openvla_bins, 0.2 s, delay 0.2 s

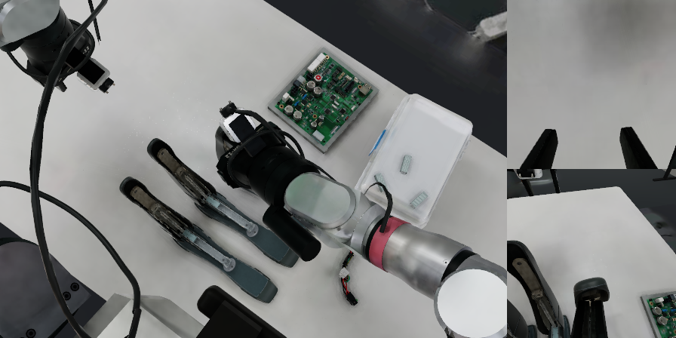R -34 -48 905, -54 -45 71, 75 -63 17, 0. L -335 -183 963, 0 27 96, -57 79 -22, 59. Camera 1090, 0 -27 -96

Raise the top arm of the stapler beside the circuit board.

112 119 136 128 128 128 0 128 128 128 128 128 128 179
